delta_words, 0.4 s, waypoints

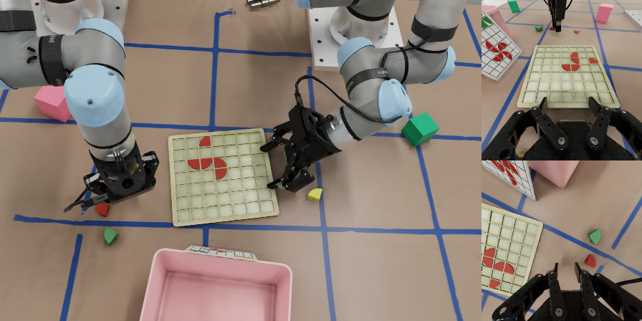R -171 783 372, 1 100 0, -90 1 -44, 40. L 108 807 445, -70 71 -9, -13 0 99, 89. Camera 817, 6 87 50, 100 -7 0

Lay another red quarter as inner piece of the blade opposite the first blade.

R left 54 down 9 near 28 ccw 18 close 1 L right 0
